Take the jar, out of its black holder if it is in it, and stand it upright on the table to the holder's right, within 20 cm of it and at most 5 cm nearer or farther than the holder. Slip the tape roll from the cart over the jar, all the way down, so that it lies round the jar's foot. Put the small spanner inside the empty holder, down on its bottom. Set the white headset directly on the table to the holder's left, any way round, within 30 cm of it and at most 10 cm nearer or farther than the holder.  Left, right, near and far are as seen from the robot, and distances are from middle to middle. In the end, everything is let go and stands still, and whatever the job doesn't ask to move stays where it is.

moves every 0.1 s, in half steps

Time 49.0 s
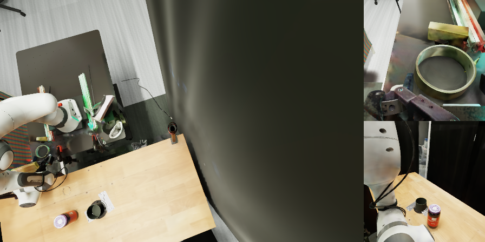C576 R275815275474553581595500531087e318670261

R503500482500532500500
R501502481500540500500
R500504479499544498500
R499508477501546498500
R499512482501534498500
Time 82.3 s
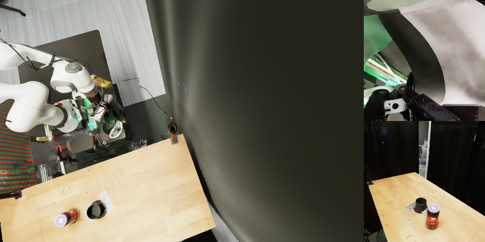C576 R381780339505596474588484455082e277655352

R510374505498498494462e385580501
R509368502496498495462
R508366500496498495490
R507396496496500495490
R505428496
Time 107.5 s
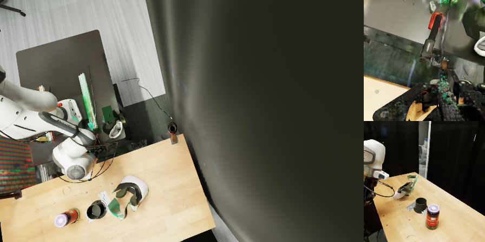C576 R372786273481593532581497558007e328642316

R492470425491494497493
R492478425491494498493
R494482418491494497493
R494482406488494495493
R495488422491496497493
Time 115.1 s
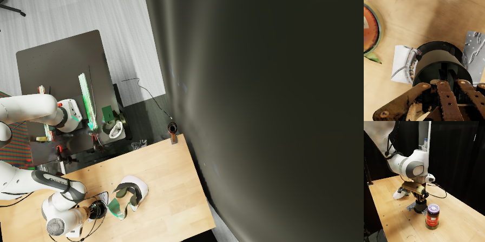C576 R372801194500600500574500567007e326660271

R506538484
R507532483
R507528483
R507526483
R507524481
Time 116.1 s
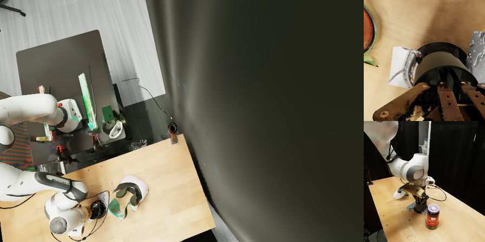C576 R372806193500600500574500567012e327663269

R505512488499500498511
R502506493
hold
hold
hold
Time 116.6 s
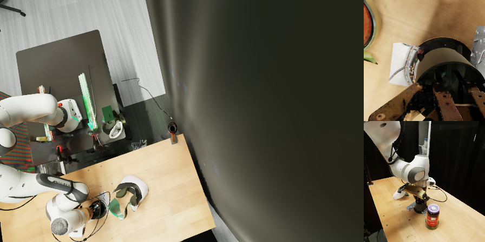C576 R372807192501600499575500567018e328664268

R499498502
R499498502
R499498502
R499498502
R499474502
R499452502
R499426504
R498406509
R497394511504500501509
R495392512504500501509
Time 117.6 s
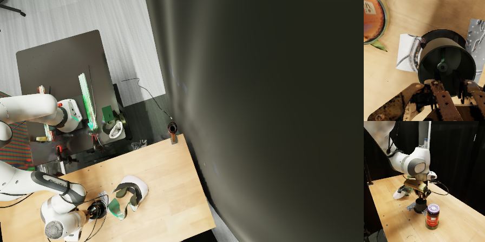C576 R373795190501600497575501566024e327659273

R496382507504498501536
R497374505504498501529
R500366500506498498540
R501362498506498498540
R501400502506498498539
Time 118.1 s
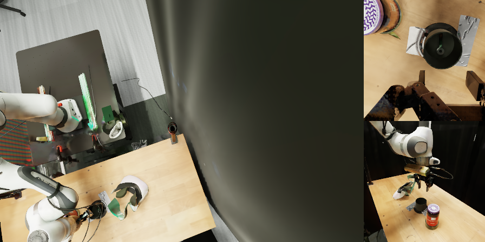C576 R373772187500600497576502566061e325652282

R500442506506496498530
R500480513506496498521
R498498515506498498512
R498502515506498498500
R498502515506498498500
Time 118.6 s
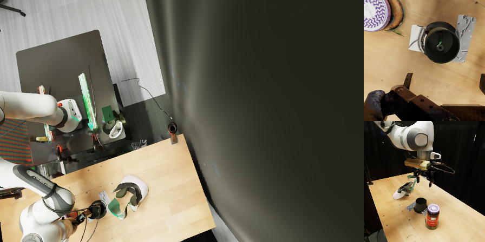C576 R373767187500600497575502566087e325651285

R500502513506498498500
R500500508
R499500504
R501498502
hold
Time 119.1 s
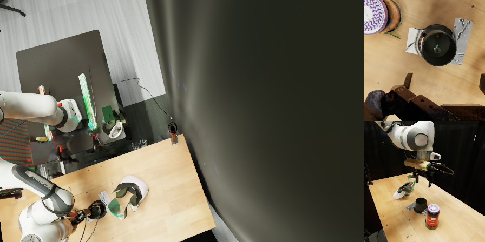C576 R373768188501600500575500567087e324651285

hold
hold
hold
hold
hold
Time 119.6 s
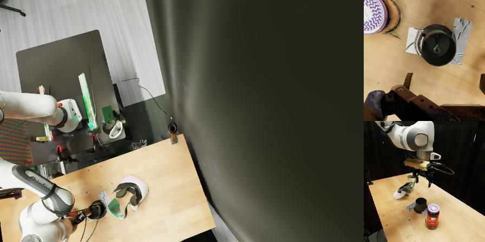C576 R373768188501600500575500567087e324651285

hold
hold
hold
hold
hold
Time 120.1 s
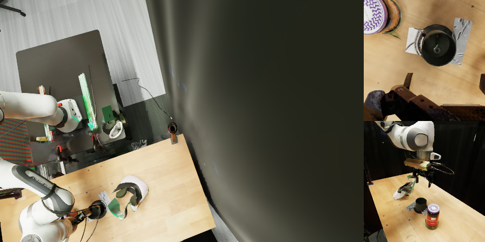C576 R373768188501600500575500567087e324651285

done
